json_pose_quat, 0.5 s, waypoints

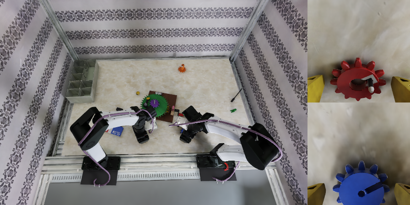R 161 -164 15, 13 23 -97, 87 -49 0, 74. L 160 99 13, 0 0 -100, -93 -37 0, 74. Camera -177 22 957, 50 0 -87, -2 -100 -1
{"right": {"position": [0.161, -0.164, 0.015], "rotation": [0.067, -0.856, -0.499, -0.113], "gripper": 0.074}, "left": {"position": [0.160, 0.099, 0.013], "rotation": [0.000, 0.829, -0.560, -0.001], "gripper": 0.074}}

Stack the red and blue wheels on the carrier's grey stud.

{"right": {"position": [0.161, -0.164, 0.014], "rotation": [0.067, -0.856, -0.500, -0.112], "gripper": 0.056}, "left": {"position": [0.161, 0.099, 0.015], "rotation": [0.000, 0.831, -0.556, -0.001], "gripper": 0.057}}
